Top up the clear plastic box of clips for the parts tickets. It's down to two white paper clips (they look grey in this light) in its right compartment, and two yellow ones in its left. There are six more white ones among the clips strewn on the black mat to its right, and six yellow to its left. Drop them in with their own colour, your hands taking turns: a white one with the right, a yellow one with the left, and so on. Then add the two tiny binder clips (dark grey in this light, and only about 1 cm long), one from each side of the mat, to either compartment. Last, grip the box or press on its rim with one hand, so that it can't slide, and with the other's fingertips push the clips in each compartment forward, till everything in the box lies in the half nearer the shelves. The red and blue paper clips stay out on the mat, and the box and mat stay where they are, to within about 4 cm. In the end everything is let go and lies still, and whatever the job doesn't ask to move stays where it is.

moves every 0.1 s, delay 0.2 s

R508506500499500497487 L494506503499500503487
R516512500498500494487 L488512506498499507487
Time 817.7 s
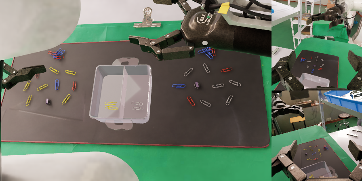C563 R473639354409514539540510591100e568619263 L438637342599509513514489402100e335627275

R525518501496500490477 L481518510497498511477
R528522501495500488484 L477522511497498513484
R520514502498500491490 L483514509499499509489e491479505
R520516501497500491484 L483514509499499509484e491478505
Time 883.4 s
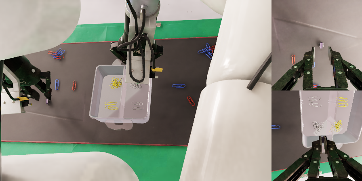C563 R463703358475597502403475502006e523589320 L406707349498600498400498497028e364585321

hold
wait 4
R500505499 L500504500
R500511499 L499508500500502500500
R500518500 L499511499500504500500
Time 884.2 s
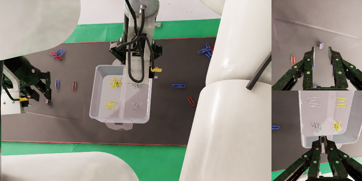C563 R463703358475597502403475502006e523589321 L406707349498600498400498498028e364586321

R500521500 L499512500500505500500
R500517500 L500510500500504500500
R500511500 L500507500500503500500
R500505502501501500515 L501505500
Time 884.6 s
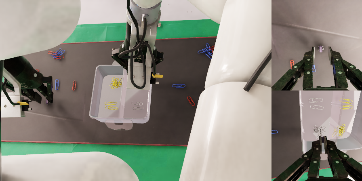C563 R463709357475597502403475502006e522593320 L405711349497600498400498504028e364588321

R500503501501501500515 L500504500
R500498500500500500512 L500502501500500500472
R501495501 L500501501500500500472
R501490501 L502498500500500500482
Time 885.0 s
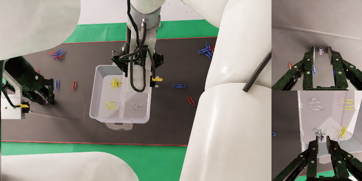C563 R462711357475597502403475502018e522594320 L405713349497600498400498506024e364589321

R500486501 L501498500500500500495
R502481499500501500500 L502492500500497500495
R504478497 L503486500500493500495
R508480493500501500500 L511477503500490498495
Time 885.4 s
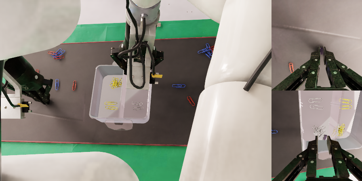C563 R463707357475597502403475502019e523591320 L405712349497600498400497505006e364589321

R512484491 L520471506500488497495
R514491490499501500500 L529474509500489496495
R513495491 L534480509500491495495
R512497490 L536484508500492494495
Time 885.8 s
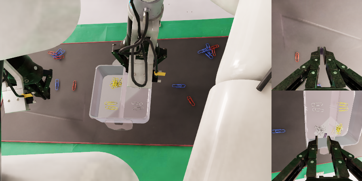C563 R466700354475597502403475503019e528587319 L410704350500600497401500490006e365585322

R508498494 L523490505500495497495
R508499495500501499500 L524491505499495497495
R510500493 L531490507499493495495
R512500491 L539488509499492494495
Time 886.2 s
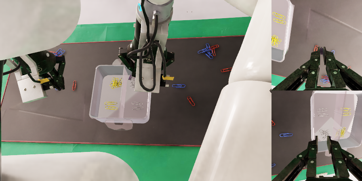C563 R469699351475597501403475504019e532586317 L421699352506600497402506479006e370582323

R509500495 L525492505500495497495
R508500495499501500500 L526495505499495497495
R510499493 L532496506499493495495
R511500491 L537497506499493495495
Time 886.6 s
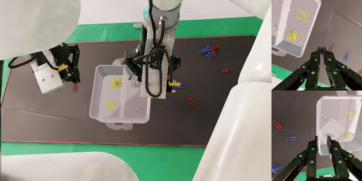C563 R473699348476597501403476505019e536585316 L431695355512599497405511470006e375582325

R509500493 L527498503499496496495
R507500495 L523500503498495497495
R506500496 L520502503498494497495
R506500497 L520502502499495497495
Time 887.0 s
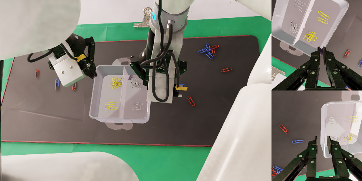C563 R476699344476597500403476505019e539585314 L442694357518598497409515461006e380583326

R505500498 L516501501499496498495
R504500498500501499500 L513500502499496498495
R503500499 L511500501499497498495
R502500499e502504499 L508503500499498499495
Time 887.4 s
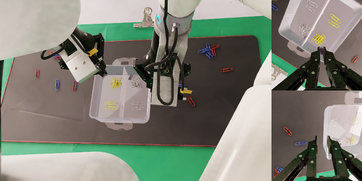C563 R478699343476597500403476506019e541585313 L448695358521598496413517454006e383584327

R503500498e503505498 L507504500499497499495
R503500497 L507505500499496499495
R504500498 L506506500499496499495
R503501499 L504504500e503509501
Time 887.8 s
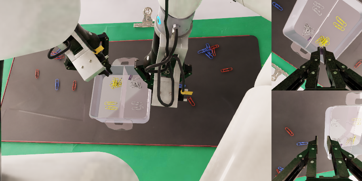C563 R478699342477597500403477506019e542586312 L450696359523597496415518450006e384586327

R502501499 L502502500e502507500
hold
hold
hold
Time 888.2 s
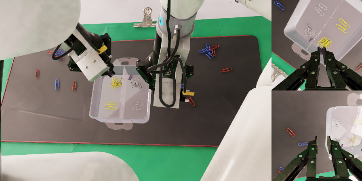C563 R479699342477597500403477506019e542586312 L451698359524597496417518448006e385588327

hold
L501505500
L501511500
R499500500500499500480 L501518499
R497500499500498500480 L501522499
R495500499500497500489 L501518499
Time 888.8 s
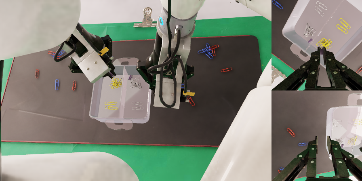C563 R479699342477597500403477506015e542586312 L452701359524597496417518448006e385590327

R494500498501496499500 L501512499
R492499498501495499500 L501505500500500500515
R491499498501495498500 L500502500500500500515
R491500498501495498500 L500498501499497500513
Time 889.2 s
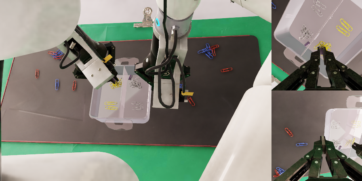C563 R478699341477597500403477502000e541586313 L452707359524597496417518448007e385593327

R490500498501494498500 L500496501499494500500
R491500498501494498500 L501492500498490499500
R491499498501494499500 L501489500497488499500
R491500498501495499500 L499484502496486499500
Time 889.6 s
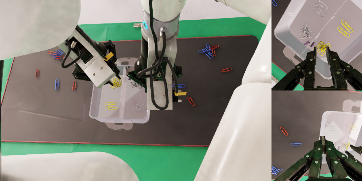C563 R474699341480598499402480494000e536586315 L452706358524597496420517442020e385593327

R491500498501495498500 L500481502496486499500
R491500498501494498500 L499480502497486498500e491495498
R491500498501494498500 L497481501497487497500e486497497
R492502498501495498500 L490485499495487494500
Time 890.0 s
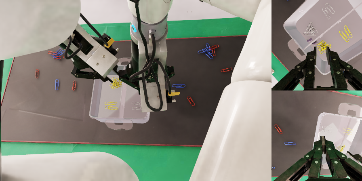C563 R470699340482598499403482487000e532585317 L452700359526596495434514426020e383590327

R491502499501495499500 L486487498495486492500
R492503499501495499500 L482491497494485490500
R492504499501495499500 L481496495493486489500
R493506498501495499500 L479500496493485489500
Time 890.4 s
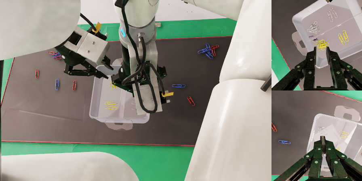C563 R467700339484599499403484480000e528585319 L449694358535593494450514415020e374590325

R493506499501495499500 L481502495493486489500
R495504499501497499500 L486502497495491493500
R496504500501497500500 L489504499495492495500
R497505500501497500500 L494503499495493495500
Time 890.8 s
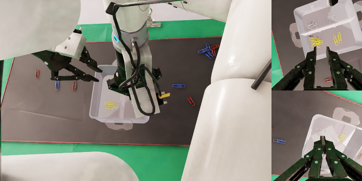C563 R465702338485599499405486473000e525586320 L442694356549587493467511406020e360596319

R497505499500497500500 L492506498495493496500
R497504499 L494504498497494497500
R498504500500498500500 L496504499496493497500
R499504500501497500500 L497505500494491498500
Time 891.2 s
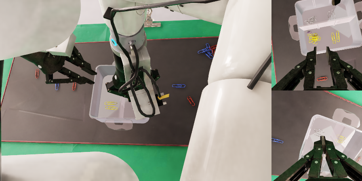C563 R464704338486599499406486470000e524587320 L439696355555583492477506403020e356599316

R499504500501497500500 L498506500495492499500
R498503500500497500500 L500504499496494499500
R499503500500497500500 L499503499495493499500
R499502500 L499502500497495500500
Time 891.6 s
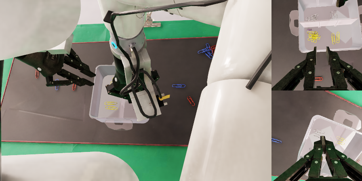C563 R464705338486599499407486466000e523588320 L438698355557582493487500401020e355601314

hold
hold
hold
hold
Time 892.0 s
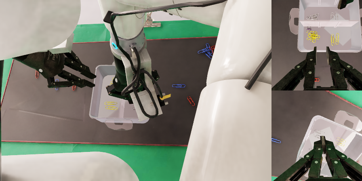C563 R464706338486599499408486464000e523588320 L438699354558581493492497400020e354602314

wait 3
L499501500
L499502500
L499503500
L499504500
L500505500
L500505499
L501506499
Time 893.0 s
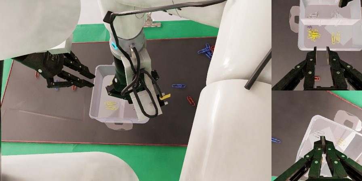C563 R464706338486599499408486464000e523588321 L437700355558581493492497400020e354602314

L501506499
L501506499
L501505499
R500503500 L501504500
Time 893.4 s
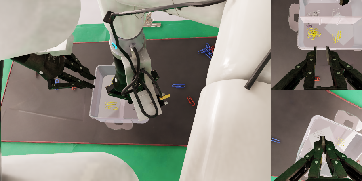C563 R464706338486599499408486464000e523588321 L437702355558581493493497400020e354603314

R500500500 L500500500
R500500500 L500500500
hold
hold
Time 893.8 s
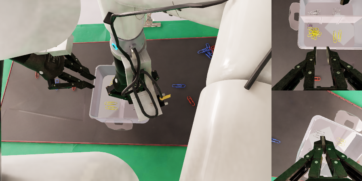C563 R464706338486599499408486464000e523589320 L437702355558581493493497400021e354603314

hold
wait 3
L503498500
L505495500
L505495500
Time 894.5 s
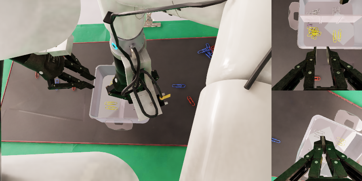C563 R464706338486599499408486464000e523589321 L437702355558581493492497400021e355603314

L502499500
L500502500
L500503500
L500504500
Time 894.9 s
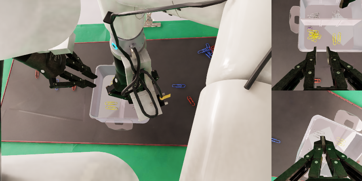C563 R464706338486599499408486464000e523589321 L439701355558581493492497400021e355603314

L499505500
L500500500
hold
hold
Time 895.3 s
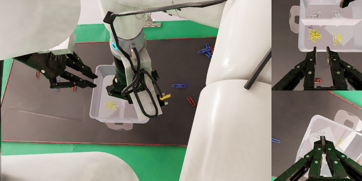C563 R464706338486599499408486464000e523589321 L439701355558581493492497400021e355603314

hold
R500505500 L500502500
R500511500 L500503500
R500515499 L500503500
R500514499501499500500 L499503500
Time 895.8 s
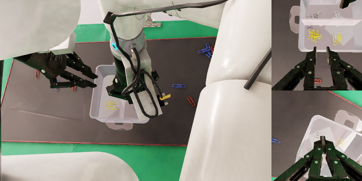C563 R464707338486599499408486464000e523589320 L439701355558581493492497400021e355603314

R499511500 L500503500
R499509500 L500503499
R499508500 L500503499
R500508500 L500502499
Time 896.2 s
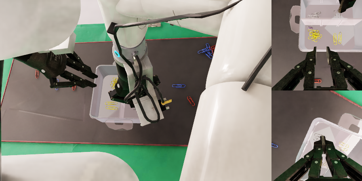C563 R464712338486599500408487463000e523592320 L439701356558581493492497400021e355603315

R500508500501500500500 L499503499
R500507500 L499503499
R500506499 L499503499
R500503500 L499502499
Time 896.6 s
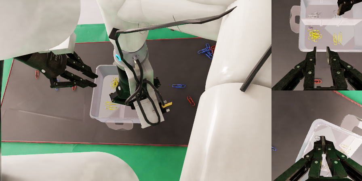C563 R464715338486599500408487463000e523594320 L439701356558581493492497400021e355603315

L499502499
L499503499
L499503499
L499502499
L499502499
L499503499
L499503499
R500501500 L499502499
R501502501 L499502499
R501502504 L499503499
R501501508 L499503499
R502501514 L499502499
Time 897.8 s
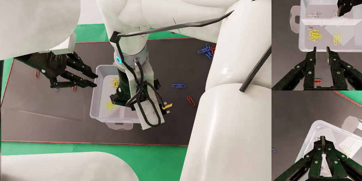C563 R464716338486599500408487463000e523595320 L439701356558581493492497400021e355603315

R503501517 L499502499
R503501518 L499502499
R503501518 L499502499
R503501516 L499502499
